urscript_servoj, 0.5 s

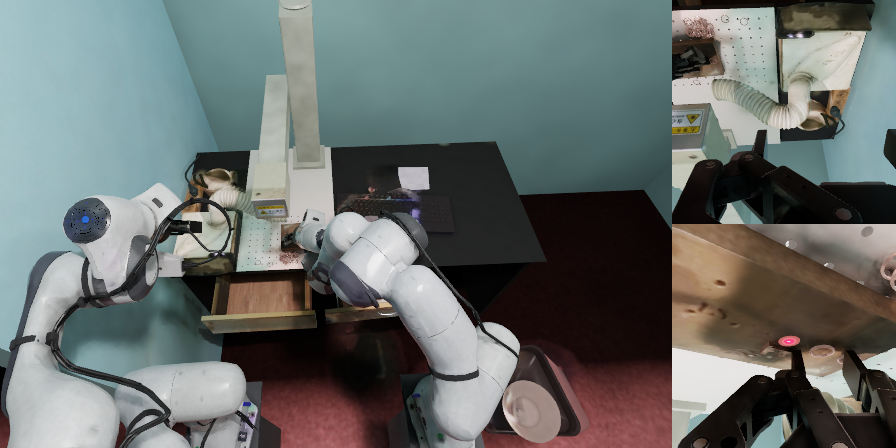R joints 49 46 -16 -117 -14 205 22, 578 122 36, 56 37 -74, -55 84 0, 35. L joints 1 -64 7 -159 6 127 4, 354 360 425, 52 3 -85, 1 100 4, 88. Camera -139 -8 1150, 56 -2 -83, -4 -100 0
servoj([0.8478, 0.8013, -0.2767, -2.0499, -0.2431, 3.5830, 0.3920]) # right
rq_move(153) # right
servoj([0.0191, -1.1175, 0.1250, -2.7822, 0.1066, 2.2202, 0.0765]) # left
rq_move(0) # left

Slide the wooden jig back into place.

servoj([0.8485, 0.7813, -0.2783, -2.0645, -0.2478, 3.5776, 0.3917]) # right
rq_move(155) # right
